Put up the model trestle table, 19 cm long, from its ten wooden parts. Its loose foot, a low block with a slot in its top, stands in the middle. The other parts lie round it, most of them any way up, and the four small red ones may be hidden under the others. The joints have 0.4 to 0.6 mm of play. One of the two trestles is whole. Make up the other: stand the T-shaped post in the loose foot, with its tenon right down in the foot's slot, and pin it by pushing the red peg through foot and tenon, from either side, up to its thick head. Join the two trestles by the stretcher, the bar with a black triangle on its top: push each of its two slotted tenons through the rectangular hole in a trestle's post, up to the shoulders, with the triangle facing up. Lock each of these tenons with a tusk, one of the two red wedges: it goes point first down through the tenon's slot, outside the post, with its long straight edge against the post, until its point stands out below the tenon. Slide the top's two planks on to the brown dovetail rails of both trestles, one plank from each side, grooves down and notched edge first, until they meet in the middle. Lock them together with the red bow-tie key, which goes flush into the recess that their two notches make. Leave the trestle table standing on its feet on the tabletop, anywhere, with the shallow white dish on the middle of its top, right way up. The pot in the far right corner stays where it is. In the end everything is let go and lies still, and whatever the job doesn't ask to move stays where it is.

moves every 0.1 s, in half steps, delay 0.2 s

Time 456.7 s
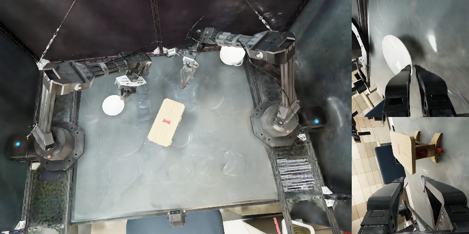C571 R508697344465539415515592536027 L438720345445571456556570544004

R526502534 L522442513
R509514536498496500500 L526432518
R503518535 L524440517
R491532533498492500500 L524438515
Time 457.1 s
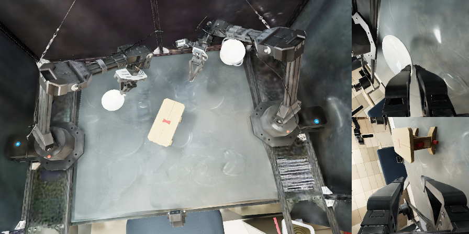C571 R515694351462539416516592535027 L441710347445571456556570544004

R479540531500490500500 L528430516503500496497
R481536520500490500500 L523446511
R483532508498492498500 L530448504507494493497
R484528502498492498500 L536444499510488489497
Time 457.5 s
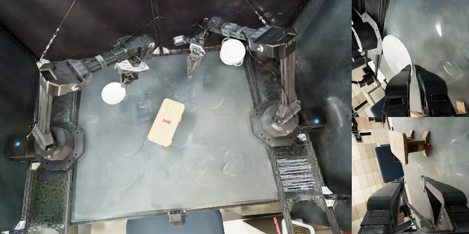C571 R513697358464539415514592537027 L445698350446572457557569545004

R488522498498494498500 L548440487515480480497
R494516497 L556436475518476474497
R499512496 L561442470518472472497
R499514496 L565450467514468472497
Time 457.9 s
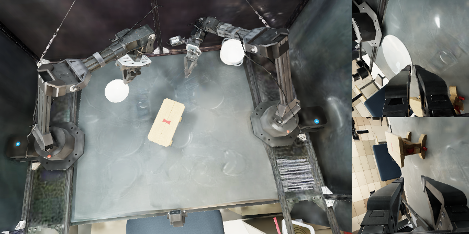C571 R511699359467540415512592538027 L451689349455578457556563554004

R501514496 L567460465508464475497
R499512496 L569466465505462477497
R501508496 L570478463499462482497
R499504496 L570482461496462485497
